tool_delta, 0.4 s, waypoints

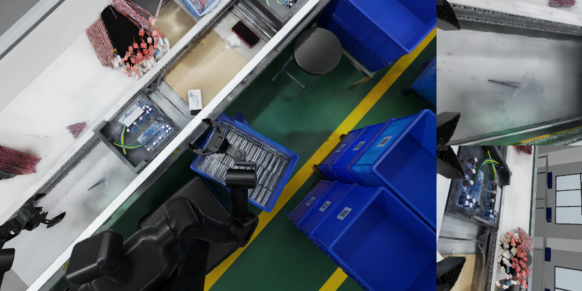R -118 958 157, -84 26 48, 49 -1 87, 82. L -749 1058 -170, 25 89 38, 71 10 -70, 82. Camera 1828, 0 100 9, 100 0 0

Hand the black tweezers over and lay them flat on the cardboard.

L553527613480499515500
